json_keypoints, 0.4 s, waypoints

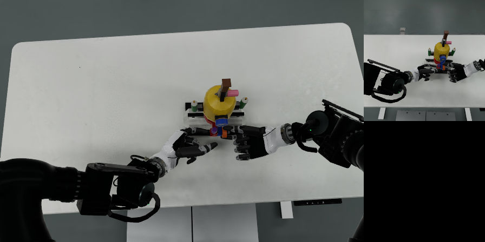R 395 -90 97, 43 90 -5, -18 3 -98, 47, tips -42 118 190, -43 182 204, -49 122 152, -69 128 142, -89 134 133. L 372 -46 130, 37 -93 4, 71 25 -66, 59, tips 37 84 198, 40 174 210, 44 111 155, 66 115 148, 87 119 142. Camera 158 27 959, 30 0 -95, 0 -100 0
{"right": {"points": [343.4, -198.4, 103.0, 401.1, -91.2, 129.6, 388.7, -89.3, 63.5], "thumb": [-42.2, 118.0, 189.8], "index": [-42.8, 181.6, 204.5], "middle": [-49.3, 121.8, 151.5], "ring": [-68.9, 128.0, 141.7], "little": [-88.7, 134.4, 132.8]}, "left": {"points": [328.5, 65.3, 125.0, 400.3, -36.5, 103.9, 344.6, -56.1, 155.8], "thumb": [37.0, 84.1, 198.2], "index": [40.0, 174.0, 210.1], "middle": [43.8, 111.4, 154.9], "ring": [65.5, 115.3, 148.4], "little": [87.0, 118.6, 142.2]}}

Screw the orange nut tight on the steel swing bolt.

{"right": {"points": [341.3, -199.4, 81.7, 385.7, -94.3, 133.7, 402.9, -91.8, 62.9], "thumb": [-42.1, 118.5, 189.7], "index": [-42.9, 181.1, 204.6], "middle": [-49.2, 121.8, 151.4], "ring": [-68.9, 128.0, 141.6], "little": [-88.7, 134.4, 132.7]}, "left": {"points": [328.5, 65.3, 125.0, 401.7, -36.0, 102.4, 343.0, -56.7, 157.2], "thumb": [37.1, 84.9, 198.2], "index": [40.0, 173.2, 210.2]}}
